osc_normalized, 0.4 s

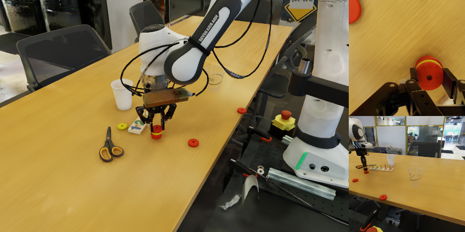R 477 204 41, 0 0 -100, 65 76 0, 37. Camera 29 830 587, 43 -72 -54, -86 -52 0

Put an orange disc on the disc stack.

[0.006, 0.002, -0.003, 0.004, -0.002, 0.001, 0.41]
